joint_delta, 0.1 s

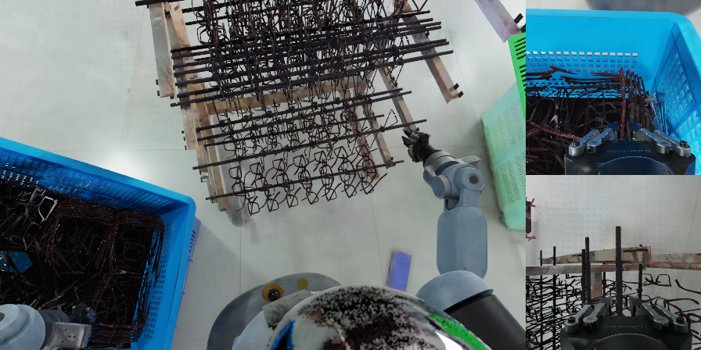R joints -76 69 68 102 118 -18 45, 435 -571 493, 79 -19 -59, -58 8 -81, 25. L joints 36 21 26 -123 3 -5 51, 216 435 524, 0 -2 -100, -90 44 0, 13. Camera 122 37 1389, 35 -13 -93, -35 -94 0

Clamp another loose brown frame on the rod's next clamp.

R500500500500500500500502 L501497499503501501501499
